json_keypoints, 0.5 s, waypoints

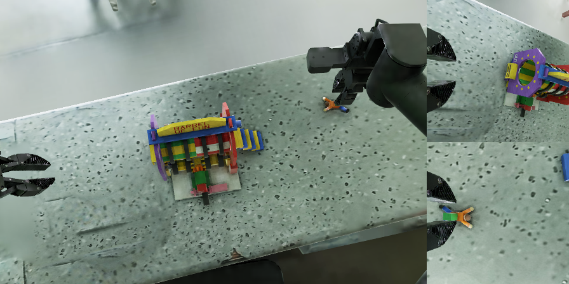R 520 -405 89, 0 2 -100, 99 -12 -1, 25. L 401 300 212, 14 -56 -82, -97 -24 0, 27. Camera 148 -13 1018, 31 -5 -95, -17 -99 0
{"right": {"points": [520.9, -407.6, 209.1, 498.2, -401.9, 89.3, 542.7, -407.5, 89.0]}, "left": {"points": [383.7, 366.9, 310.1, 377.9, 294.5, 211.7, 423.7, 306.0, 211.9]}}

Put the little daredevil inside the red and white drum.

{"right": {"points": [524.4, -421.4, 210.5, 503.3, -418.0, 90.4, 546.7, -424.2, 90.6]}, "left": {"points": [383.8, 367.0, 310.3, 377.4, 294.4, 211.9, 424.4, 306.1, 212.1]}}
